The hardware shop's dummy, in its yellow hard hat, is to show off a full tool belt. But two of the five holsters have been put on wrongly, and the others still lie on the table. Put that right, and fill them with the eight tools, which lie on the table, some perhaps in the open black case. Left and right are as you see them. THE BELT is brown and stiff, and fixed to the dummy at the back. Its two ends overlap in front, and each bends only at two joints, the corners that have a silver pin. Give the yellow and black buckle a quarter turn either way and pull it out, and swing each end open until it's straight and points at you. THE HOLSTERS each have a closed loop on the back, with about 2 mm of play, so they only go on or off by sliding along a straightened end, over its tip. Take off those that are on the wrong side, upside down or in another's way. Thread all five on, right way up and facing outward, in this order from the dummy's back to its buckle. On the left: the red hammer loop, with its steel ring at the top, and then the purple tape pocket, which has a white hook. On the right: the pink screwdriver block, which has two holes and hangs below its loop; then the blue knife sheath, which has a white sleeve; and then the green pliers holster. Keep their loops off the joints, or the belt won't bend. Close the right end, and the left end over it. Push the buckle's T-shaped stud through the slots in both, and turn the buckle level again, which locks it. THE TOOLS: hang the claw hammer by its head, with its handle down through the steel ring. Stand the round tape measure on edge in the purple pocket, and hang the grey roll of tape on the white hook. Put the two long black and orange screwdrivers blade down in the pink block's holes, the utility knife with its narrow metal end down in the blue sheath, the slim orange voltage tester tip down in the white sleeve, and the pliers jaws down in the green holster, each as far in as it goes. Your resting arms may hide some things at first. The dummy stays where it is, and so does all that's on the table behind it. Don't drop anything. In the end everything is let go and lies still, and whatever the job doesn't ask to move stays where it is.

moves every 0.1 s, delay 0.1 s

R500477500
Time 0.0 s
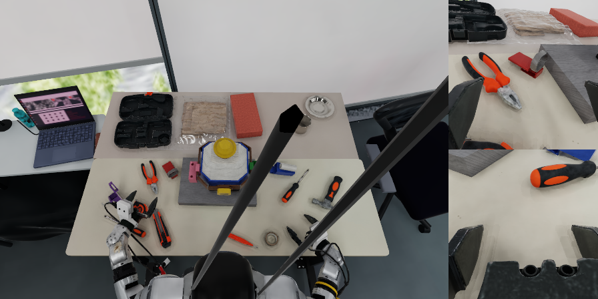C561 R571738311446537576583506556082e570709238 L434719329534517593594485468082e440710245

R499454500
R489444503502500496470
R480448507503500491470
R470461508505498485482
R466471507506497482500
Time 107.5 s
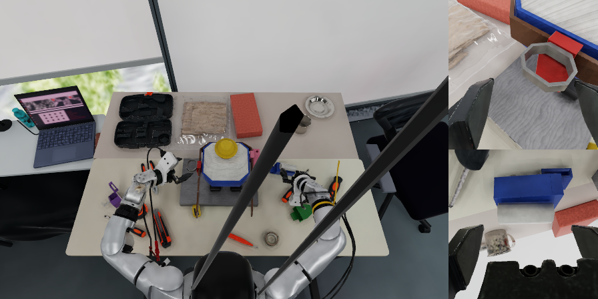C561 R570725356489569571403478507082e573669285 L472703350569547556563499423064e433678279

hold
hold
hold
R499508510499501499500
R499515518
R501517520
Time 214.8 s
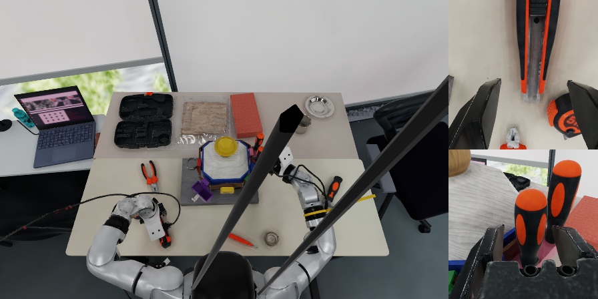C561 R533693358426520565567505574044e574687282 L444732309500600501409500458052e429673270

hold
R511497490
R522494480
R522492478
R508497472498496499494
R499504467496494496494
R496509464495493494500
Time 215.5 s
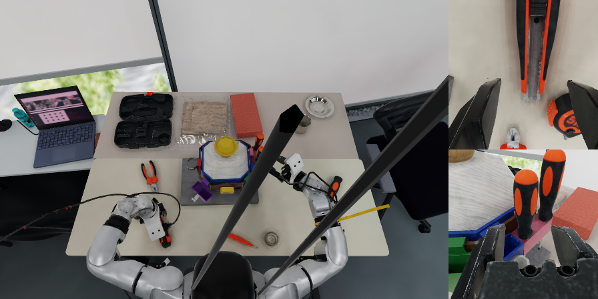C561 R541693350428525564567502574040e580684274 L444732309500600501409500458052e429673270

R491511465495493493500
R489514465495493491500
R487514466496494490500
R486515467496494490500
R484517468495494490500
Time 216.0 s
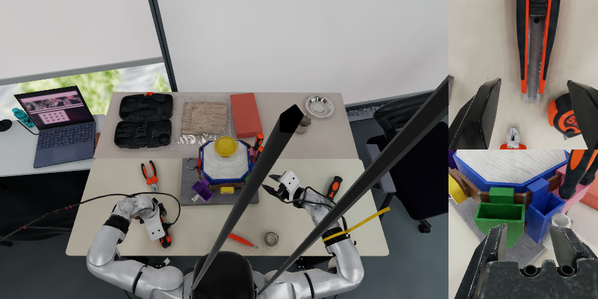C561 R538701334428543554560499580039e584677264 L444732309500600501409500458052e429673270

R484518470495495491500
R484521470493496491500
R485524470492496491500
R485526470491497490500
R485530469490498489500
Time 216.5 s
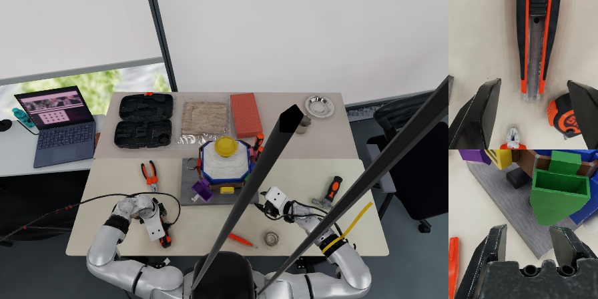C561 R531708320432558545552496585039e584672261 L444732309500600501409500458052e429673270

R485531469491499488500
R485531469491499489500
R483532469490498489500
R482532470490497489500
R484532472490497488500
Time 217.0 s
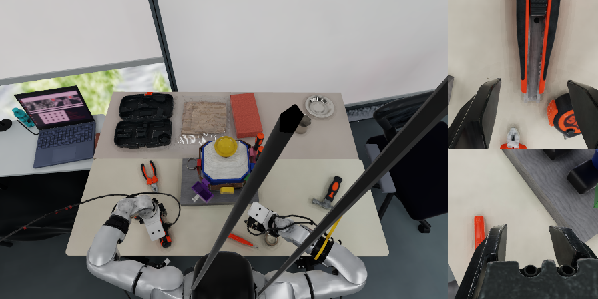C561 R523719309441572536548495588039e584676264 L444732309500600501409500458052e429673270

R492527477491498490500
R493523480492498492500
R493520483492498493500
R490517484493497495500
R494516485493498495500
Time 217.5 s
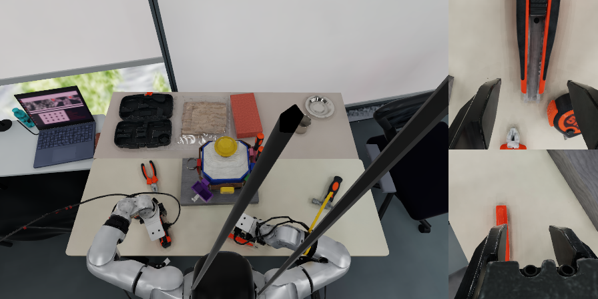C561 R517727301448581529542495590039e580685273 L444732309500600501409500457052e429673270

R496514487494499496500
R495511489494499497500
R495510490495499497500
R495510490495498497500
R496510490495498497500
